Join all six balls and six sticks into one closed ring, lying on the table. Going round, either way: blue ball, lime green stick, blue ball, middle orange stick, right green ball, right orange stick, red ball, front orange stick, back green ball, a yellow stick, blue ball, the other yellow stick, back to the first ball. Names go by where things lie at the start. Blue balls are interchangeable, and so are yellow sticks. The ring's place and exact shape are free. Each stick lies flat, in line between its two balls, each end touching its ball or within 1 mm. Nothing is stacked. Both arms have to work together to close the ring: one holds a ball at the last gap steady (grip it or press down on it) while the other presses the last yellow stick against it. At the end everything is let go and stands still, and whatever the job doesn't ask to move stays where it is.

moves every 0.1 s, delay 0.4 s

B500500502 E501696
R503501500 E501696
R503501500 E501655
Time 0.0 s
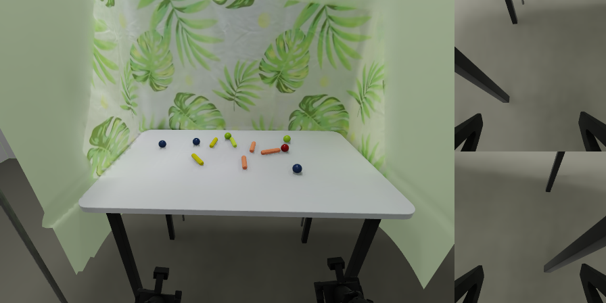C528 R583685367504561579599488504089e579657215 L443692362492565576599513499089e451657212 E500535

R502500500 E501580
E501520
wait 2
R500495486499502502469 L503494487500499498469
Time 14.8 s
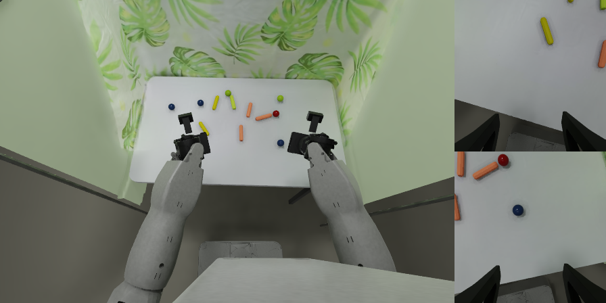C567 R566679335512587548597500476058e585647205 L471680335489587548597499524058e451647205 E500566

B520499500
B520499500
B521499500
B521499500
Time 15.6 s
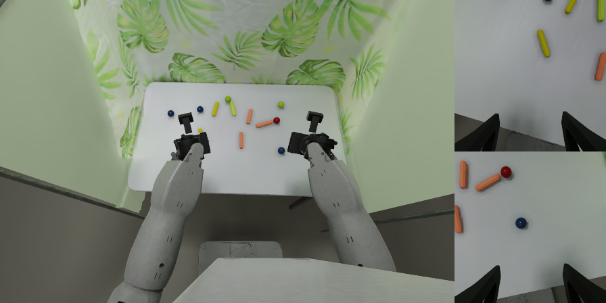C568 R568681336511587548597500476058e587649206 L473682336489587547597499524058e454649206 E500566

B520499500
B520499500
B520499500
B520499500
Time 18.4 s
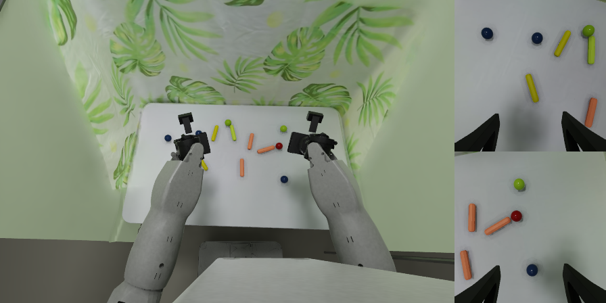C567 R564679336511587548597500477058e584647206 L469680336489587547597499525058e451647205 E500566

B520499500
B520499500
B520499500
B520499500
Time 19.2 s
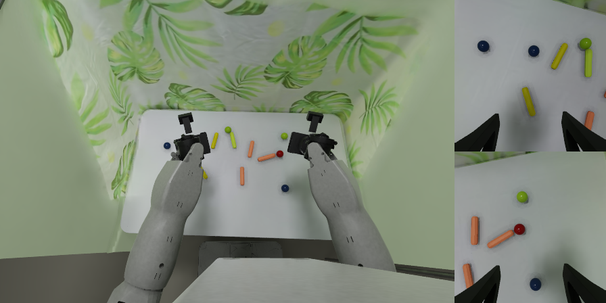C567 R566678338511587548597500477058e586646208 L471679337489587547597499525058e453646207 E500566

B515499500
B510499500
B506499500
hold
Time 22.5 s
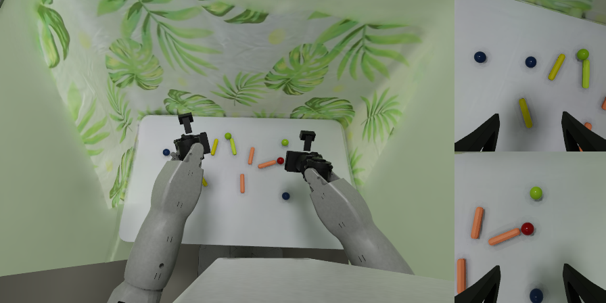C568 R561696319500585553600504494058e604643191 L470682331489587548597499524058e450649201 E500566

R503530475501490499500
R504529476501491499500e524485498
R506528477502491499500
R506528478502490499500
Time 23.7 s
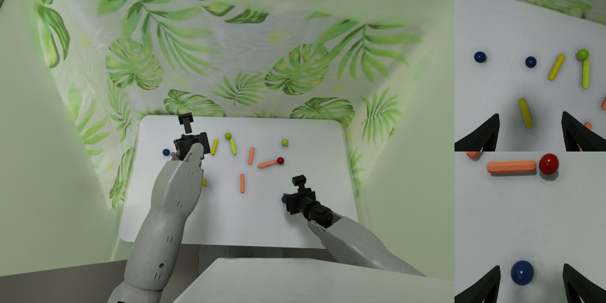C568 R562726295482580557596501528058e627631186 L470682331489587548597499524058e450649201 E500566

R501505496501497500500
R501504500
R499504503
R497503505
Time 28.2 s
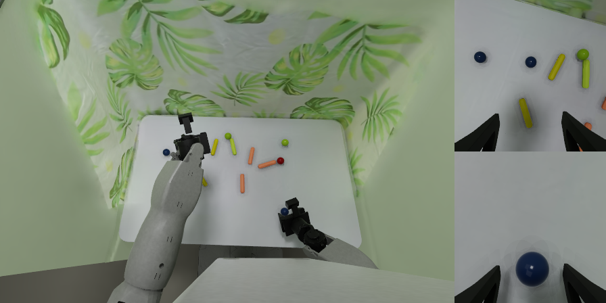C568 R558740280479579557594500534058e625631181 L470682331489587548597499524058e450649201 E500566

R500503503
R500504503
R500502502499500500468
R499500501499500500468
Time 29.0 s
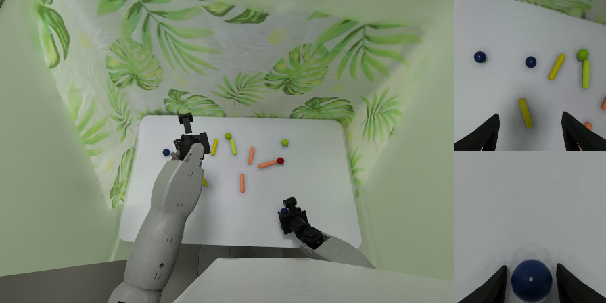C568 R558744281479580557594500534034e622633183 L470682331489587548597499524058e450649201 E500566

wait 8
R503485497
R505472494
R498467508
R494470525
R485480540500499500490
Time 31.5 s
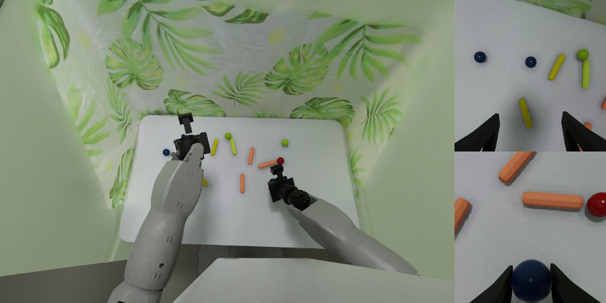C568 R546733312476580555592501538034e614640202 L470682331489587548597499524058e450649201 E500566

R486497537
R486497536500499500490
R484495536
R485496538501498499490
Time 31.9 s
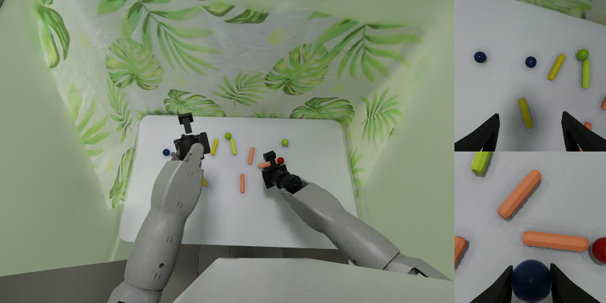C568 R539733326474580555591501541034e607643214 L470682331489587548597499524058e450649201 E500566

R485496536
R485495536501498500490
R484495537
R486496537
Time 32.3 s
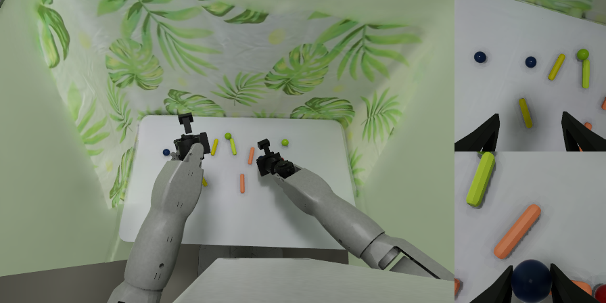C568 R535733339474580554591501542034e600644225 L470682331489587548597499524058e450649201 E500566

R485494538501499500490
R483495538
R484495537501498500490
R486501531
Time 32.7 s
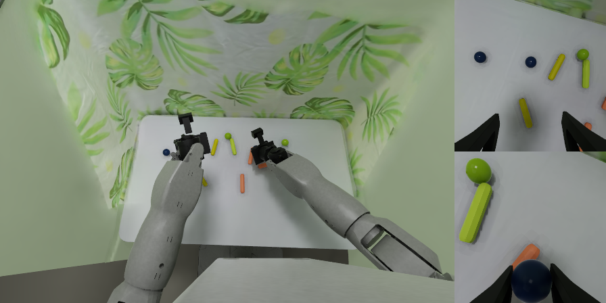C568 R530733350473580554590501544034e594643236 L470682331489587548597499524058e450649201 E500566

R490507524
R493510516
R493509511
R494506509
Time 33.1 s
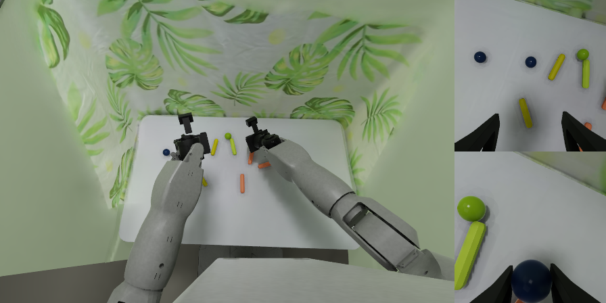C568 R524733365471579554589501546034e583640248 L470682331489587548597499524058e450649201 E500566

R496505506
R498504505
R499505502
R499505500
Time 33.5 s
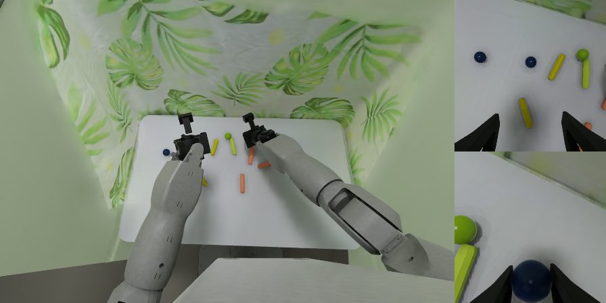C568 R522739369472580553589501546034e576638255 L470682331489587548597499524058e450649201 E500566

R499504500
R499503501
R499501501
R498500501
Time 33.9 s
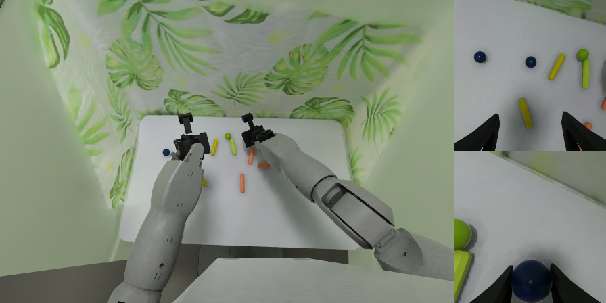C568 R522741370471579554589501546034e572637258 L470682331489587548597499524058e450649201 E500566

hold
R499498501
R499498502
R499498502
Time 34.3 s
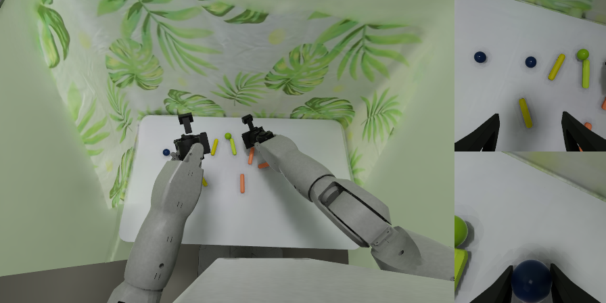C568 R522742370471579554589501546034e571636258 L470682331489587548597499524058e450649201 E500566

R499497502
R499498500
hold
hold
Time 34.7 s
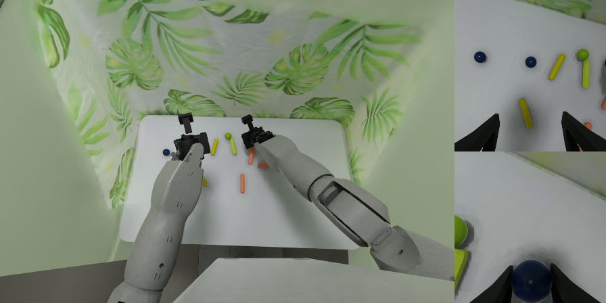C568 R522743370472579554589501546034e570636259 L470682331489587548597499524058e450649201 E500566

hold
R500501499500499500490
R500503500
R500502500
hold
R501498501
R502499500
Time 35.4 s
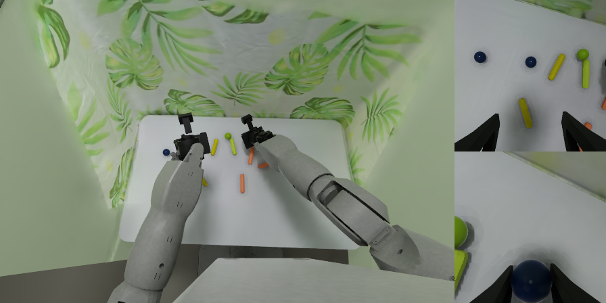C568 R522743370471579554588501547034e570636259 L470682331489587548597499524058e450649201 E500566

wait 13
R500498500500500499522 L508510505501501501487
R500498500500500499522 L517522509501501501487
R500499500500500500517 L522528512502501500493
R502491498 L518526514
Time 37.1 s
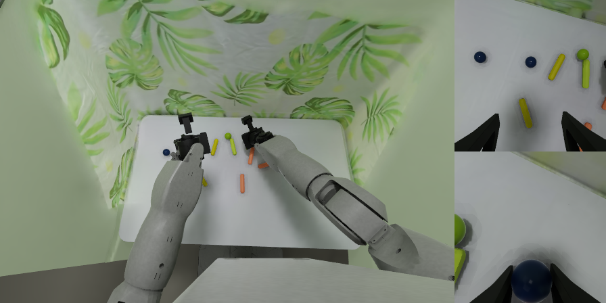C568 R522744370471579554588501547034e569636259 L470682331489587548597499524058e450649201 E500566

R502481496 L518525514502500501500
R504476495 L520525515502501501500
R508488495 L514515509e514500506
R513489497 L513515509502500500500e517500505
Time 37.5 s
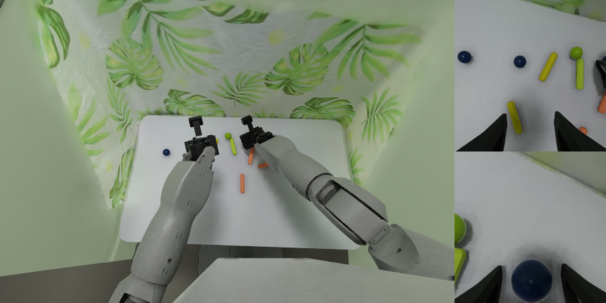C568 R521743370471579553588500547055e571636258 L478692334489586549597499523044e451649204 E500566

R518486498 L518520511502500500500
R520481499 L525530509501501500500
R528487501 L522527512502501500500
R531493501 L521524515503501501500
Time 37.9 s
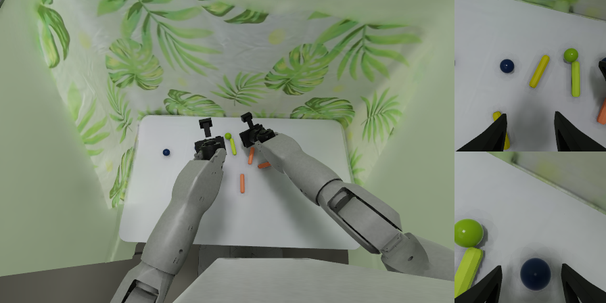C568 R522737369471579553588500548055e579638254 L482699339488584553597500523044e454649208 E500566

R532497499499501500500 L519524515e522498515
R533497498 L521525515502501501500e526498515
R534497498 L527526513502500499500
R532496500 L527525512502501499500
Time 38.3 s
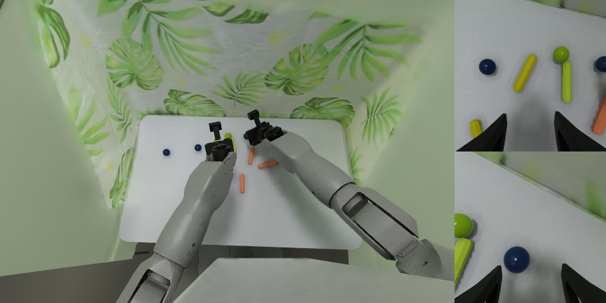C568 R530730369470578554588500548055e587638251 L491712342488583554598500521044e459649213 E500566

R520497501 L514513509
R507499501 L510510509
R499501501 L511512509502500501500
R494500502 L512514509
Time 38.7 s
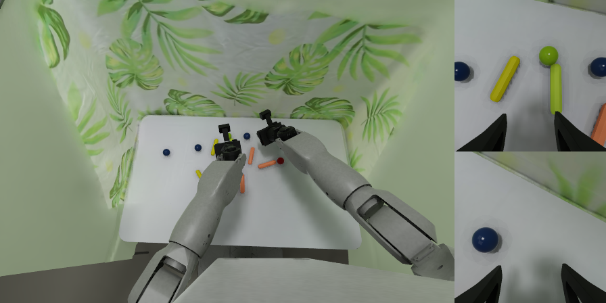C568 R543731369471579553588500547055e594638250 L500723346489582556598500520044e466649218 E500566

R493500501 L515510507
R497500502 L511507507501501499500
R498499502 L508505507
R498499502 L505504505
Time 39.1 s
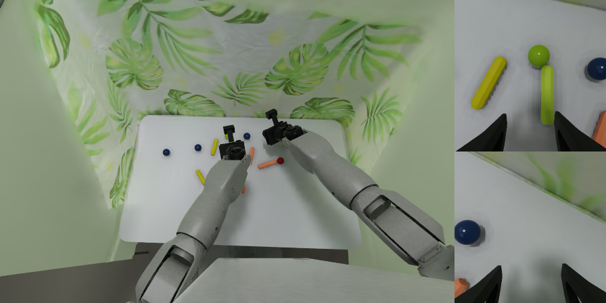C568 R545731369472580554588500547055e596637250 L503729349487581558598501520044e469648223 E500566

R497498502 L505502503501500501500
R497499502 L504501504
R498500502 L503503505e496497509
R498500502 L501502505e493497509
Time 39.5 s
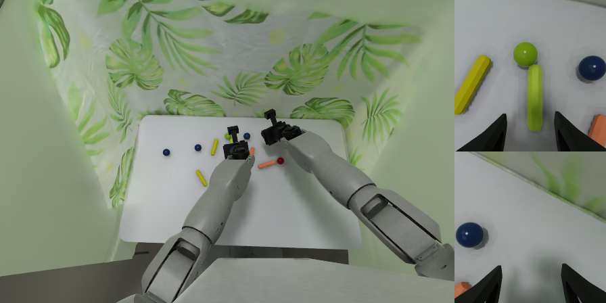C568 R545731369472580553588500547055e595637250 L506732351488581558598500520044e472647227 E500566

R498499501 L498500505
R498497501 L491500505
R498497500 L493502502
R499498501 L497500501
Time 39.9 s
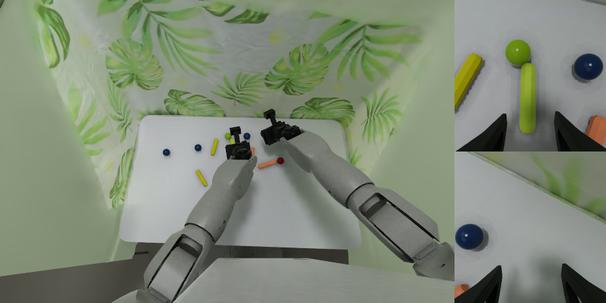C568 R544732370471580553588500547055e594637251 L510734351490580559598499518044e473647229 E500566

R500499500 L498499502
R499498500 L499498502
R498498500 L498498502
L499498501
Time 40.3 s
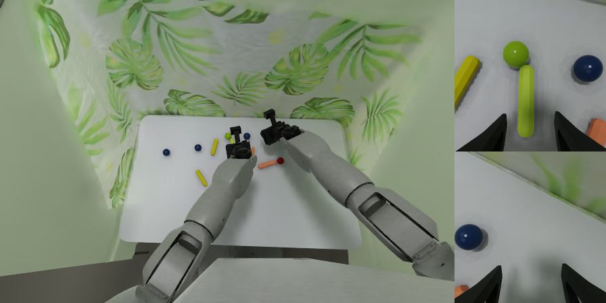C568 R544732370471580553588500547055e594637251 L508735352488580559598500519044e472647230 E500566

L499498501
hold
hold
hold
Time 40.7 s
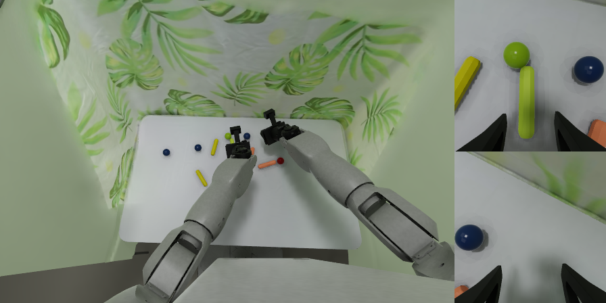C568 R544732370471580553588500547055e594637251 L508735352488580559598500519044e472647230 E500566

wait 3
L498506505
L497512509
L498512510500501499500
L501507510
L504506506
L505506504
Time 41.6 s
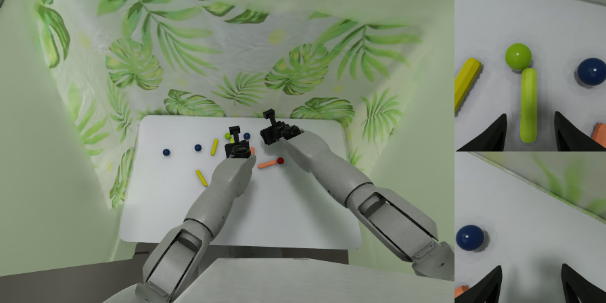C568 R544732370471579553588500547055e593637251 L505738354487580559598501519044e472646232 E500566

L506505502
L506505502e500496510
L505503502e498496509
L502502503
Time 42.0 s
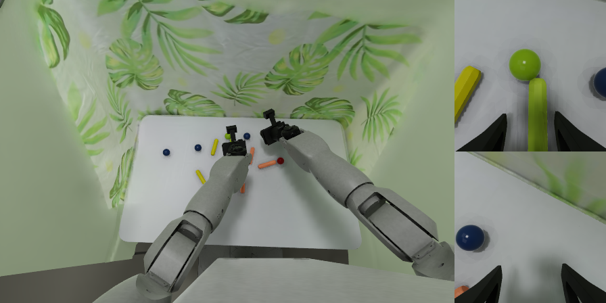C568 R544732370471579553588500547055e593637251 L504741357488580559598500519044e472645237 E500566

L497503504
L499503501500500500467
L502500500500500500467
L504498500500500500480
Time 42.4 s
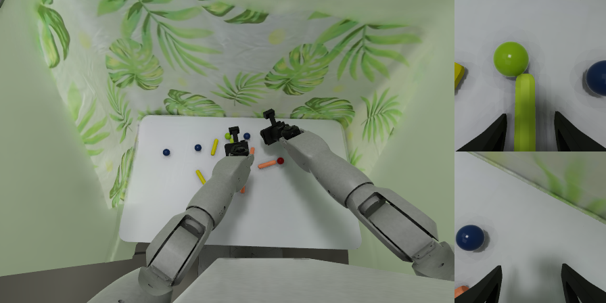C568 R544732370471579553588500547055e593637251 L507743357490580559598499518044e473644240 E500566

L503499500500500500493
L503499500500500500493
L504498499500500500493
L504498499
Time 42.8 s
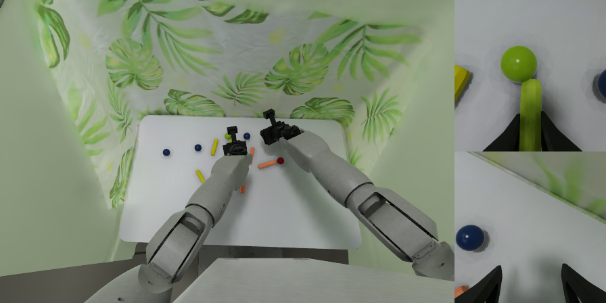C568 R544732370471579553588500547055e593637251 L505744358489580559598500519018e473644241 E500566

L503499499
L501498500
hold
hold
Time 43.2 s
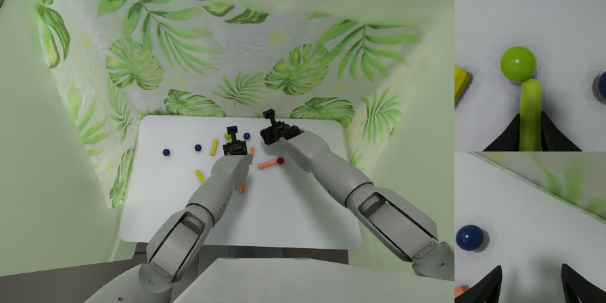C568 R544732370471579553588500547055e593637251 L505744358489580559598500519018e473644241 E500566

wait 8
L499486496
L497473492
L500478493500508499490
L497492493499516500490
L493496498499519501504
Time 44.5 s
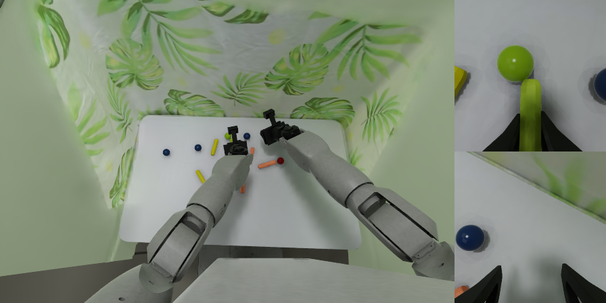C568 R544732370471580553588500547055e593637251 L506742358488580559598500519018e472644240 E500566

L491491503501518501500
L494490504501519501500
L496489505501519501490
L495489506501519501490
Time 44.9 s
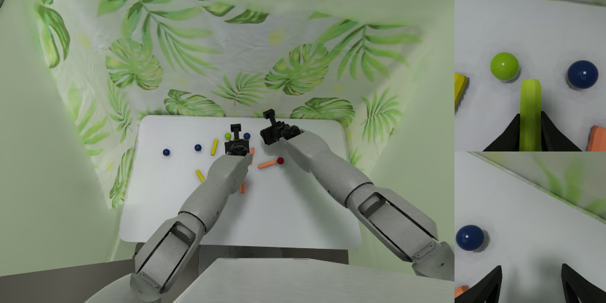C568 R544732370471580553588500547055e593637251 L508736355500580560600499501018e464646236 E500566

L495489506501518501504
L495493506500518501500
L496496507500518500490
L497499508501518500490
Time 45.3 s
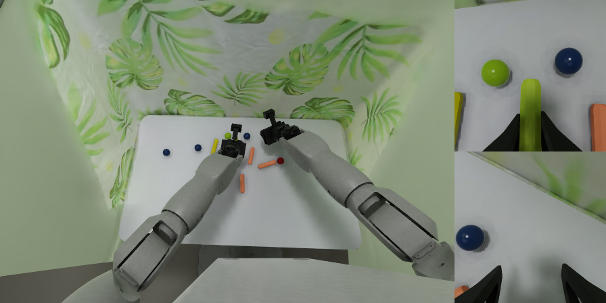C568 R544732370471580553588500547055e593637251 L508734355516580558597499474018e452645238 E500566

L494501508501518501490
L493503506501518501504
L493502506501518501500
L496506506500515501490
